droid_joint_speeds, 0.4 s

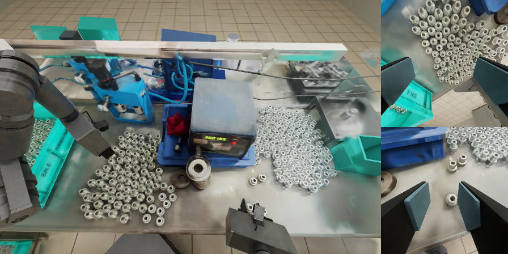R joints 143 -100 7 44 20 -41 -127, 584 -62 82, 63 29 -73, 42 -91 1, 36. L joints -121 -89 106 -110 -16 138 -25, 388 400 192, 0 -3 -100, -1 -100 3, 82. Camera 416 55 642, 40 35 -85, 67 -74 1

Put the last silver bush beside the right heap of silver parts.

[-0.04, -0.03, -0.04, 0.06, -0.03, -0.03, -0.02, 0.55, 0.00, 0.00, 0.00, 0.00, 0.00, 0.00, 0.00, 0.00]
